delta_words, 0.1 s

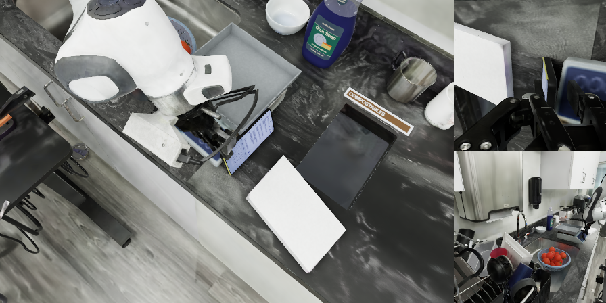R 23 593 274, 41 90 -14, -68 40 61, 32. Camera 672, 5 91 41, 100 -6 0

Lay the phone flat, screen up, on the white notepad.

R right 10 down 15 near 2 tipaway 0 open 1
